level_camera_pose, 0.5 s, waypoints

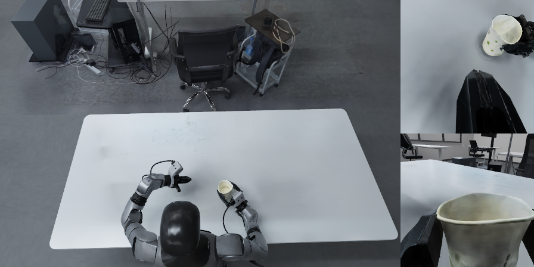R 106 1117 394, -65 -5 76, 76 -6 64, 65. L -59 1066 413, 84 49 23, 44 -37 -81, 0. Camera 1196, -1 85 53, 100 1 0
R526779348435495576576494564065 L485767353584549523544463419000

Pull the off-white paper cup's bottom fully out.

R527783348436498576576501564061 L485766354584548525545463419000
